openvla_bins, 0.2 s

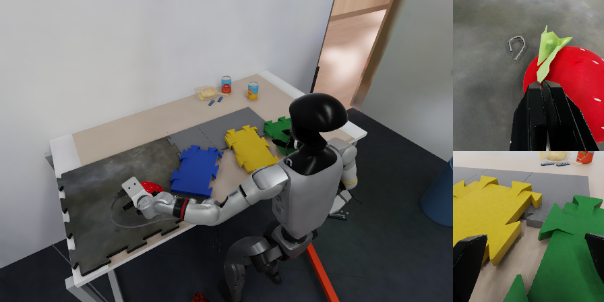R 239 -68 1176, -76 -31 58, 64 -51 57, 83. L -320 160 921, -54 -6 84, 72 -56 42, 3. Camera 828, 0 -72 -69

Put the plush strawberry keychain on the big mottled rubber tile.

128 128 128 128 128 128 255 128 128 128 128 128 129 0
